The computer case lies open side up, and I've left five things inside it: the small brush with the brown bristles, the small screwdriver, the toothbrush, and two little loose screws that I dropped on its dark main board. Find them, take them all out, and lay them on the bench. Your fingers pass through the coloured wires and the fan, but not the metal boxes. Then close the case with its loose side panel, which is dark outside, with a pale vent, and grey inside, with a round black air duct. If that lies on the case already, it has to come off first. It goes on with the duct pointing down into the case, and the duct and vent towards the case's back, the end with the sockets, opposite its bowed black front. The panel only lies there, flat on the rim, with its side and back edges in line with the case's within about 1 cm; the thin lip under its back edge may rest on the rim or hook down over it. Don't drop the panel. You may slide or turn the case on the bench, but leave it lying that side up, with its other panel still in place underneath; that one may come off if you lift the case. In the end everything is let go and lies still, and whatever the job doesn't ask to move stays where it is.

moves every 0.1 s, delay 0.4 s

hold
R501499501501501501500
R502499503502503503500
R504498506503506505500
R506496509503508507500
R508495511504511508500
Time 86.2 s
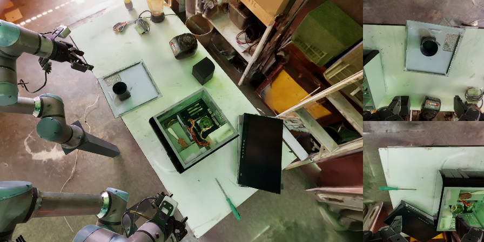C573 R499682224539587529444498583087 L394680375540587529440501580087

R510495514505513510500
R512495517505515512500
R513495520506517513500
R515496523505519515500
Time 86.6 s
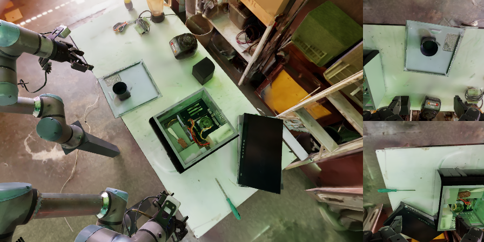C573 R500682225537588529449493586087 L394680375540587529440501580087

R516497526505521516500
R517498530505523517500
R518499533504525517500
R519500537503526517500
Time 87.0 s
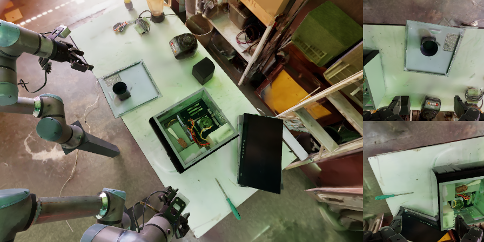C573 R503681230532590529461485591087 L394680375540587529440501580087

R519502541502528517500
R519504545501529517500
R519507548500529517500
R518509552499530517500
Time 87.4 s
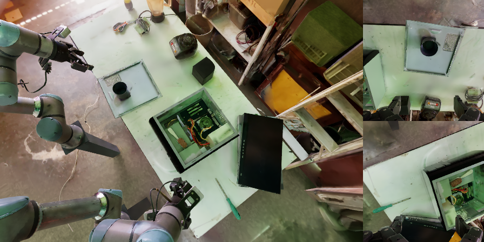C573 R507680237524593527482477596087 L394680375540587529440501580087

R516511554498530516500
R515513557497530515500
R512515559496530514500
R510517560495529513500
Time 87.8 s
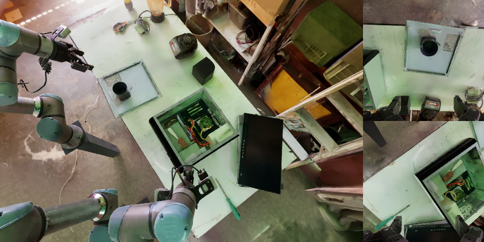C573 R512682247516596523509475596087 L394680375540587529440501580087

R508519561494529511500
R505520561493528510500
R503521561493527508500
R500522559493526507500
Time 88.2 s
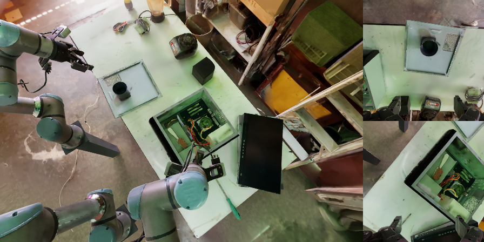C573 R515685261509598517536481591087 L394680375540587529440501580087

R498522557493524506500
R496521554493522505500
R495520550494520504500
R494519545494518503500
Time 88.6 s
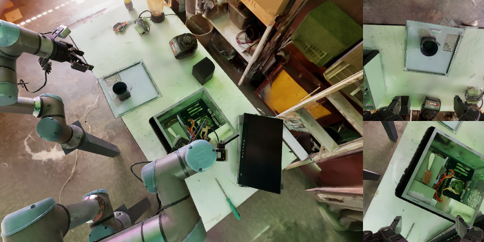C573 R516690275504599510558489581087 L394680375540587529440501580087

R494517539495516502500
R494515533496513501500
R495512527496510501500
R496509519497507501500
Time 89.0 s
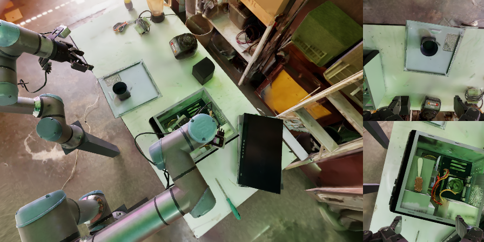C573 R516695288501600504572496570087 L394680375540587529440501580087

R498506513498505500500
R499503507499503500500
R499502504
R500500502
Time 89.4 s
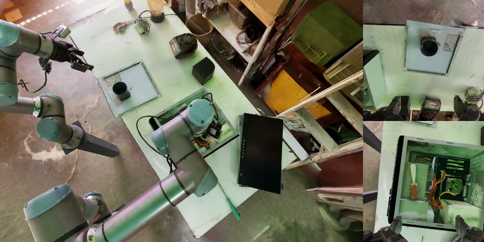C573 R514698296500600501579499562087 L394680375540587529440501580087

hold
hold
hold
hold
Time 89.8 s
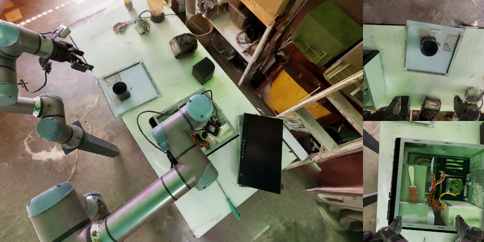C573 R514699297500600500580500560087 L394680375540587529440501580087

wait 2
R496513503500499502500
R486546508499497505500
R470587513499494508500
R452623514498492512500
R457605511498493510500
R449608506498493511500
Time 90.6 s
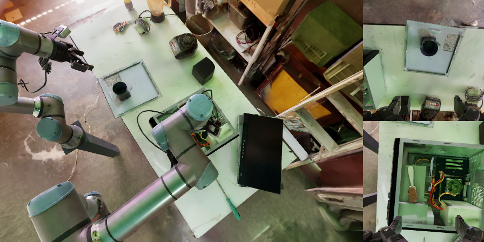C573 R514700298500600500580500560087 L394680375540587529440501580087

R455589502498494509500
R465565500499496506500
R476542499499497504500
R486523499
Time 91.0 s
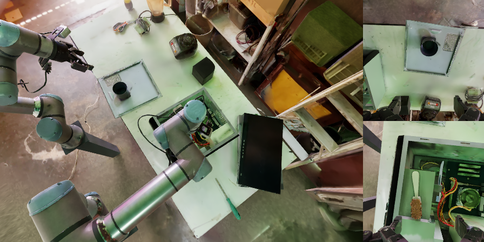C573 R504726301491600498576508564087 L394680375540587529440501580087

R492512499
R496506499
R498503499
R499502499
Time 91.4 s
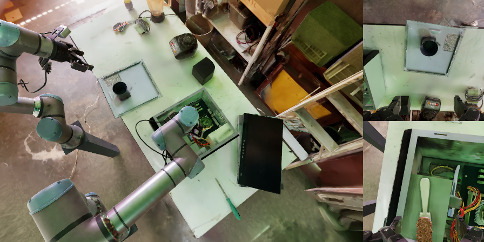C573 R497740301487599497573512567087 L394680375540587529440501580087

hold
hold
hold
hold
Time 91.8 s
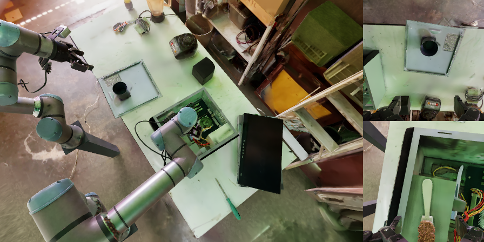C573 R496742301486599496573513567087 L394680375540587529440501580087

hold
R500499500500501500460
R500499500500501500460
R500499500500500500460
hold
R500499500500500500460
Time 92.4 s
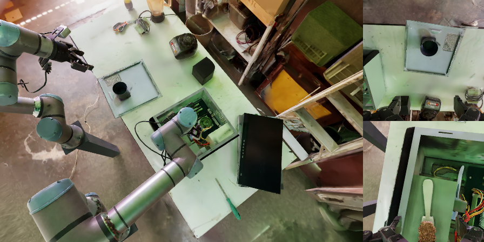C573 R495742301486599496573513567087 L394680375540587529440501580087

R501499501501500500469
R501499501501500500483
R500499501500500500483
R500500500500500500489
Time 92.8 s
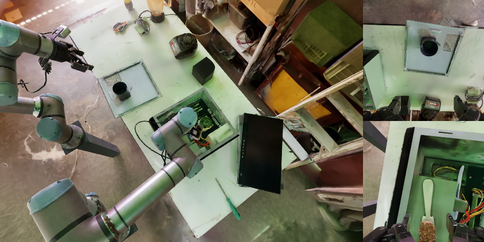C573 R495742301486599496573513567047 L394680375540587529440501580087

hold
hold
hold
R498511501
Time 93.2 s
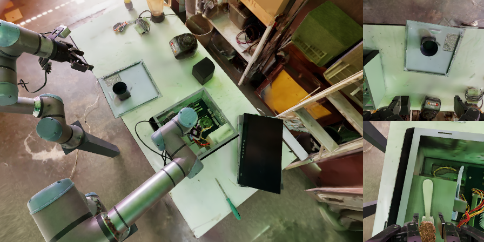C573 R496742301486599497573513567030 L394680375540587529440501580087

R494530504
R492540505
R492537504
R494527502
R496516501
R497509500
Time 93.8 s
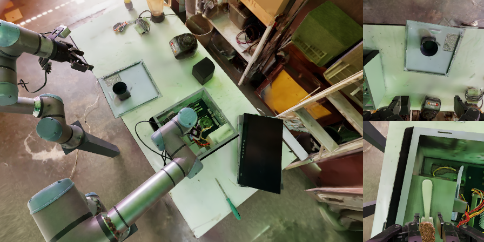C573 R495745302486599497573512567030 L394680375540587529440501580087

R498505500
R498503500
hold
hold
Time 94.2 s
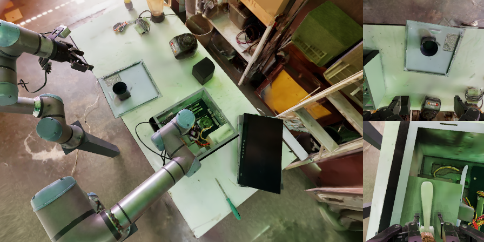C573 R494751302486599497573512567030 L394680375540587529440501580087

hold
hold
hold
R501499500500500500470
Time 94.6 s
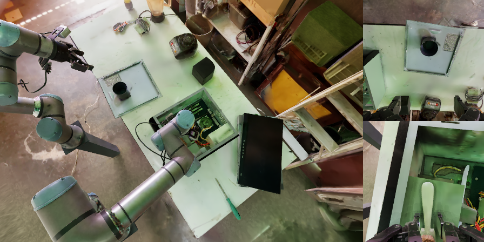C573 R493752302486599497573513567030 L394680375540587529440501580087

R501499500500500500470
R501499500500500500470
hold
R501499500500500500480
R501500500500500500484
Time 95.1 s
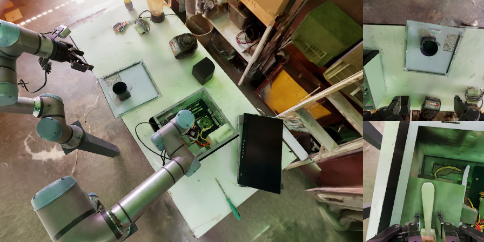C573 R493752302486599496573513567030 L394680375540587529440501580087

R500500500500500500484
R500500500500500500484
hold
hold
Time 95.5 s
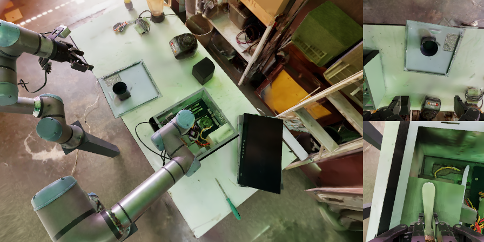C573 R493751302486599496573513567016 L394680375540587529440501580087

R499488497
R495466491500501499490
R494454488
R494457489
R496469492
R498481495
R499490498
R500494499
R500496499
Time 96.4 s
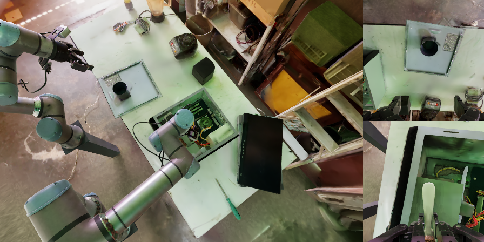C573 R492742300486599497574513566016 L394680375540587529440501580087

R500497500
hold
hold
hold
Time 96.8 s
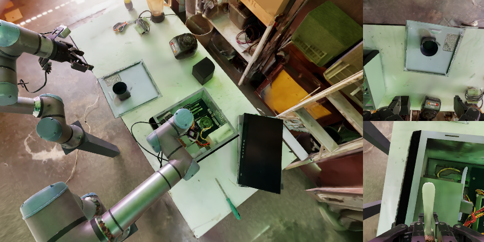C573 R492740299486599497574513566016 L394680375540587529440501580087

hold
hold
R505500491
R520497468
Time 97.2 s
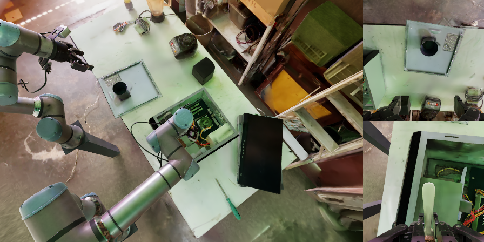C573 R492739299487599497574512566016 L394680375540587529440501580087

R538493434
R553489396
R545491408
R546490387
R540490374500499500490
R529493397
R523493390
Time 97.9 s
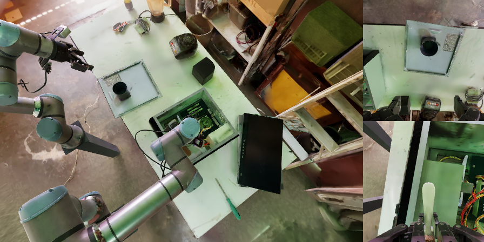C573 R502737283487599497574512566016 L394680375540587529440501580087

R515495398
R509496414
R504498438
R501500462
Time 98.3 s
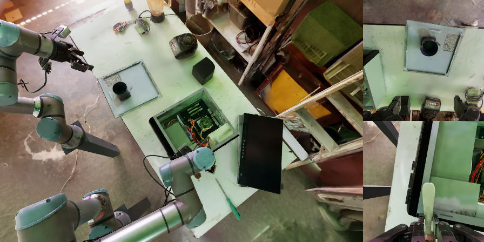C573 R511735256487599497574512567016 L394680375540587529440501580087

R500501480
R499501490
R499501495
R499501497
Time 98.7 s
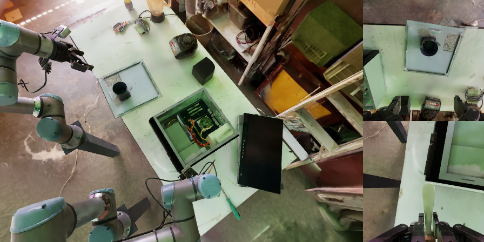C573 R514734237487599497574512567016 L394680375540587529440501580087

R499501499
hold
hold
hold
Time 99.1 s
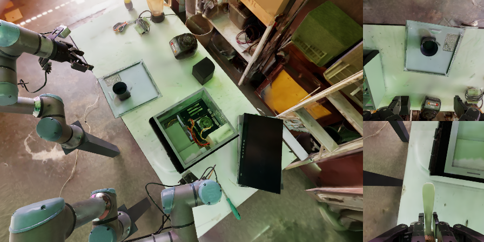C573 R514734235487599497573512567016 L394680375540587529440501580087

hold
R502508500
R507528498
R513557494
R515587490
R513612485
R506625482
R497625480
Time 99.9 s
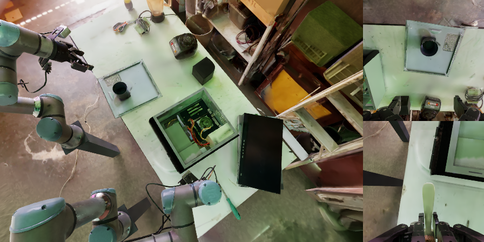C573 R514738235487599497573512567016 L394680375540587529440501580087

R490611480500500501490
R488586484
R489557489
R493533493
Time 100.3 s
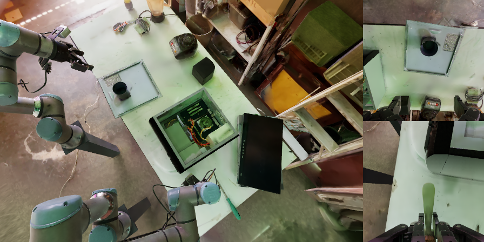C573 R518764231487599497573512567016 L394680375540587529440501580087

R496517496
R498508498
R500504499
R500502499
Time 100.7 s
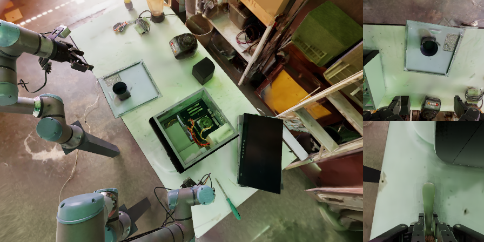C573 R515784228486599497573512567016 L394680375540587529440501580087

hold
hold
hold
hold
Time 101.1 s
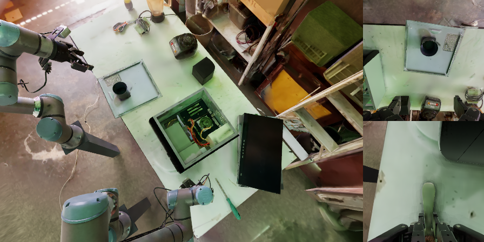C573 R514786227486599497573513567016 L394680375540587529440501580087

R500500500500500500514
R500500500500500500514
R500500500500500500514
R500500500500500500514
R500500500500500500513
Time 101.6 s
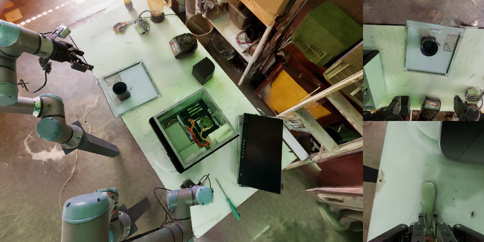C573 R514786227486599497573513567016 L394680375540587529440501580087

R500500500
R500500500
R501493503
R504476511501501500500
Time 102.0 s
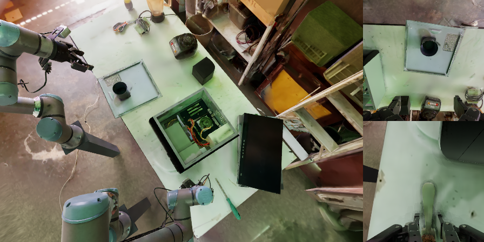C573 R514786227486599497573513567030 L394680375540587529440501580087

R505451522501502499500
R504422534502504498500
R499397543502505498500
R489380548502505498500
R488402538502504498500
R480402535502504499500
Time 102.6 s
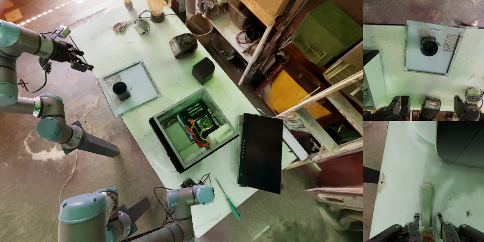C573 R515779230486599497574512566030 L394680375540587529440501580087

R476411530502504499500
R478425524501503499500
R483446517
R488466511
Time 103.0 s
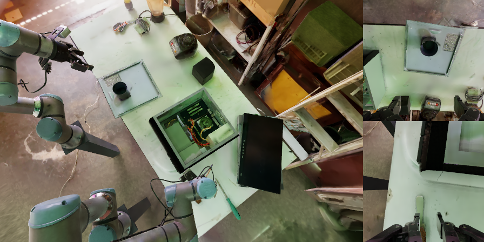C573 R513754240487599499577510563030 L394680375540587529440501580087

R493481506
R496490503
R498494502
R499496502
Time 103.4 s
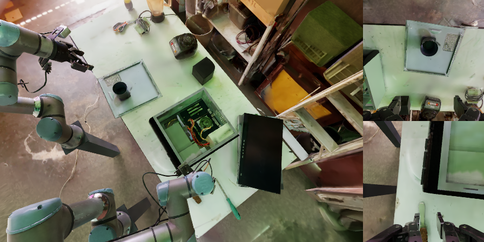C573 R509738245488599500578509561030 L394680375540587529440501580087

R500497501
hold
hold
hold
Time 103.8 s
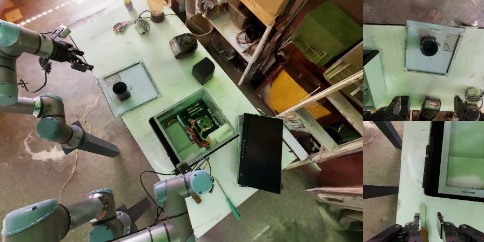C573 R508736246488599500578509561030 L394680375540587529440501580087

hold
hold
R503502509501501500500
R508504533502502499500
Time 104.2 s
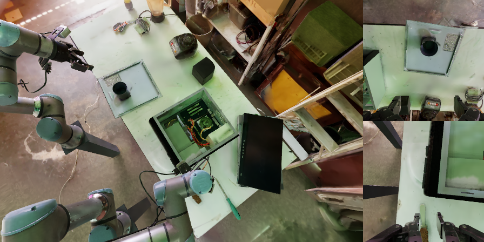C573 R508735246488599501578509561030 L394680375540587529440501580087

R513508570504505498500
R514513613506507497500
R511512600506506497500
R502518630507507498500
R498515600506505499500
R486521628507507500500
R486517598506505500500
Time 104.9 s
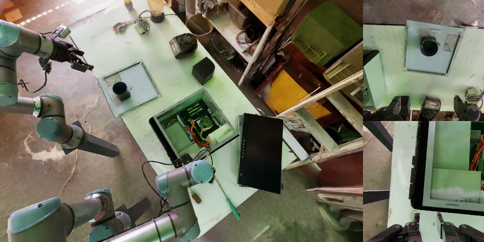C573 R511737264490599505581505558030 L394680375540587529440501580087

R473523623507506501500
R459528635508506502500
R463524611507505502500
R457525607506505503500
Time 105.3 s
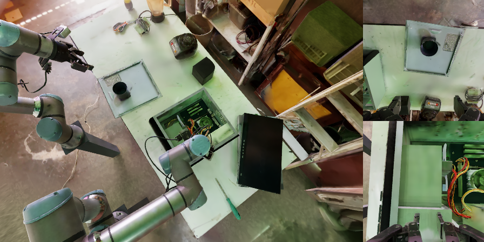C573 R510740291492599511584501554030 L394680375540587529440501580087

R462521584505504503500
R471515559503503502500
R481510537502502501500
R489506520
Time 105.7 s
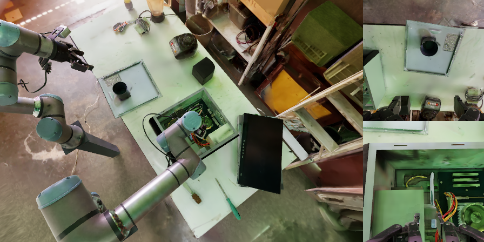C573 R502746320491598517586499550030 L394680375540587529440501580087

R495504510
R498503505
R499502502
R500502501
